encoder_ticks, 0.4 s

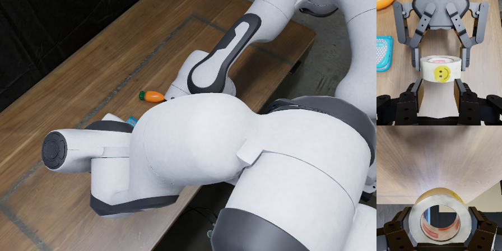R joints -45 70 67 -135 3 176 39, 464 125 105, 0 87 -49, -100 -1 0, 63. L joints -8 1 9 -140 -43 132 78, 467 177 169, 0 -50 -87, -100 -1 0, 35. Camera 110 414 986, 31 -42 -86, -81 -59 0
1531,2843,2815,513,2086,4048,2488,63,1955,2063,2156,450,1562,3554,2937,35

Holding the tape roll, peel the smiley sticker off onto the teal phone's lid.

1531,2843,2815,513,2086,4048,2488,23,1927,2051,2142,396,1480,3646,2980,35
